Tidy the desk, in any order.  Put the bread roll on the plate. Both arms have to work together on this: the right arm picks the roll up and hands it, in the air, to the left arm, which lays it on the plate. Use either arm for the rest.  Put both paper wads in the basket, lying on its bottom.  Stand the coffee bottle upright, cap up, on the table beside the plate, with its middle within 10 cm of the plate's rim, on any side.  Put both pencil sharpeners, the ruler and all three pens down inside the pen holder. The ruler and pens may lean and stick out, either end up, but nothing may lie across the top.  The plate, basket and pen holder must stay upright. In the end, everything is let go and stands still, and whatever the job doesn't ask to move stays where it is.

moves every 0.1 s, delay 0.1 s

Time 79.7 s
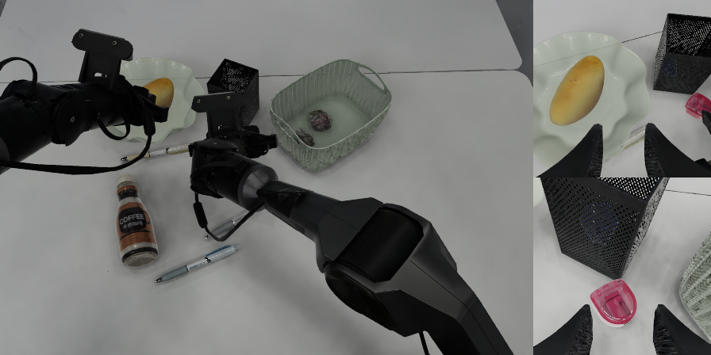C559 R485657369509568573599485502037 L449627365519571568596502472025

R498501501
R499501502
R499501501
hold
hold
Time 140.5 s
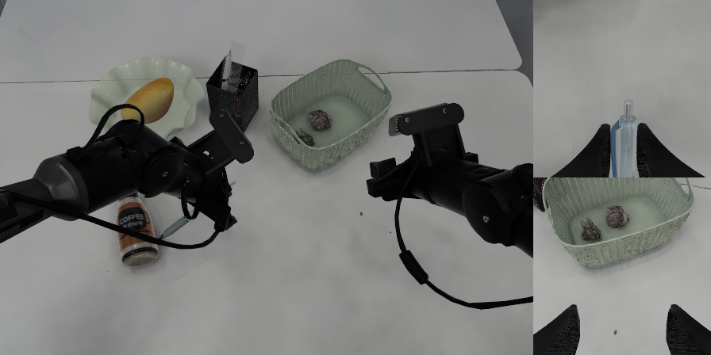C559 R543629337480572566596500529054 L480639333527590535559514420015

L500446529518491482490
L500445529519491482490
L500443530519491482490
L500442530519491481490
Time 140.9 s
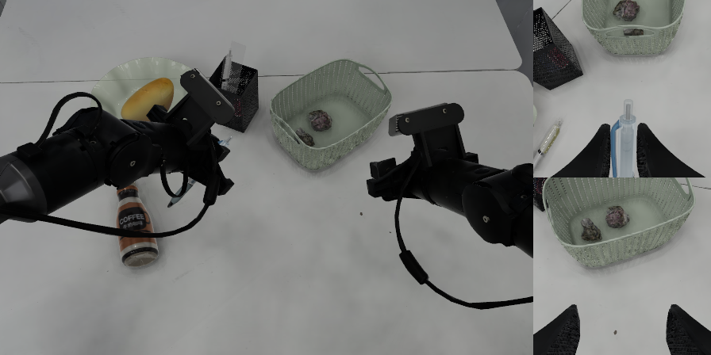C559 R543629337480572566596500529054 L480624342537576554568517429015

L499440530519492481490
L499437531520492481490
L499440538520492481490
L499443544519491480490
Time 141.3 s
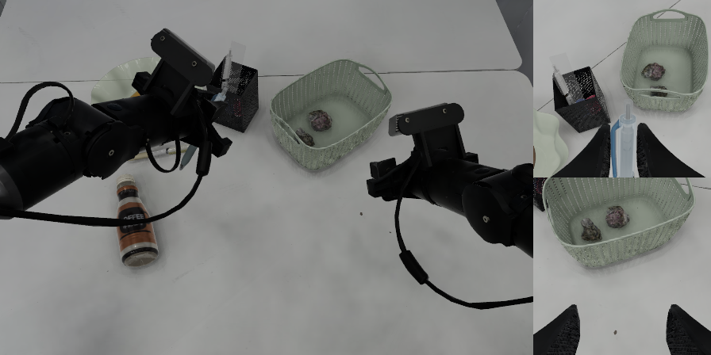C559 R543629337480572566596500529054 L480610352544557570577516438015

L499461548516491483490
L499483548511492486490
L499497547508493489490
L499497533505495491490
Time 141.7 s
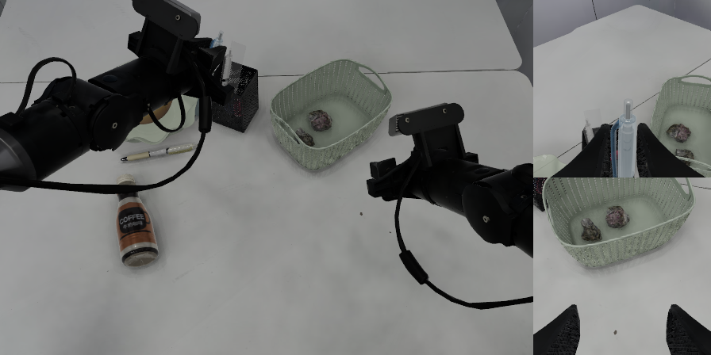C559 R543629337480572566596500529054 L480602366544538581584512448015

L499496533506496491490
L499496537507496491490
L498498541508495491490
L498497532506496492490
